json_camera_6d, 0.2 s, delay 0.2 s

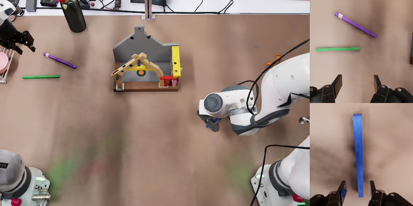R 342 40 1219, 38 11 92, -62 -71 34, 45. L -554 -228 1099, 23 43 87, 97 -13 -19, 60. Camera 1147, 1 -45 -89
{"right": {"position": [0.342, 0.040, 1.219], "rotation": [-0.688, 0.697, 0.204, -0.616, -0.709, 0.345], "gripper": 0.045}, "left": {"position": [-0.554, -0.228, 1.099], "rotation": [-0.030, -0.893, 0.448, 0.973, -0.129, -0.192], "gripper": 0.060}}

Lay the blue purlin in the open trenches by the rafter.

{"right": {"position": [0.347, 0.042, 1.240], "rotation": [-0.691, 0.693, 0.205, -0.608, -0.710, 0.354], "gripper": 0.045}, "left": {"position": [-0.554, -0.228, 1.100], "rotation": [-0.030, -0.893, 0.449, 0.973, -0.129, -0.192], "gripper": 0.060}}
